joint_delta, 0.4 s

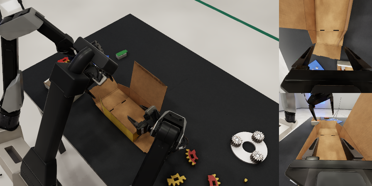R joints 19 118 -46 -67 67 -33, 339 -30 72, -1 100 -5, 100 1 2, 70. L joints -37 82 -57 13 6 66, 311 144 106, 29 -35 -89, -95 1 -31, 96. Camera -106 -516 964, 45 47 -76, 72 -69 0

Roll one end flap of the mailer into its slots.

R500500500500500500499 L515525560411489508501
